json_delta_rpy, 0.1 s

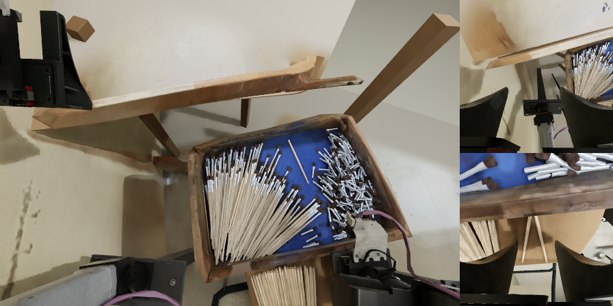R 23 -74 21, 18 3 -98, 13 -99 -1, 62. L 274 444 320, 48 -1 -88, -1 -100 0, 87. Camera 111 176 577, 34 5 -94, 6 -100 -3

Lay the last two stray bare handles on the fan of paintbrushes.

{"right": {"position": {"x": 0.4, "y": -0.3, "z": 0.4}, "rotation": {"roll": 0.2, "pitch": -0.2, "yaw": 0.0}}}
